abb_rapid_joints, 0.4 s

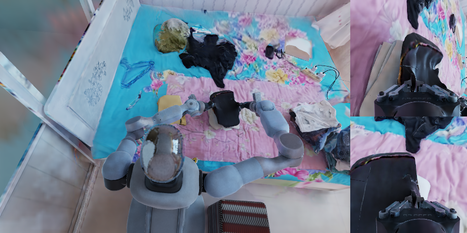R joints 46 26 -101 70 92 -24 -21, 654 -455 140, 60 25 -76, 33 -94 -4, 10. L joints -1 -89 40 -70 -135 -2 -43, 618 -280 144, 50 -63 -60, 21 -59 78, 10. Camera -176 -44 1273, 51 3 -86, 9 -100 2
T_ROB_R: MoveAbsJ [46.1,25.8,-100.9,69.5,92.3,-24.2,-20.6], vmax, fine, tool0;
T_ROB_R: g_MoveTo 9.9;
T_ROB_L: MoveAbsJ [-1.0,-88.7,39.7,-70.0,-135.2,-2.2,-43.3], vmax, fine, tool0;
T_ROB_L: g_MoveTo 9.9;

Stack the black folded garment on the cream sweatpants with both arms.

T_ROB_R: MoveAbsJ [43.6,26.8,-101.1,67.7,92.8,-22.1,-21.6], vmax, fine, tool0;
T_ROB_R: g_MoveTo 0.0;
T_ROB_L: MoveAbsJ [-1.6,-89.4,43.2,-67.7,-137.1,-3.3,-39.9], vmax, fine, tool0;
T_ROB_L: g_MoveTo 0.0;
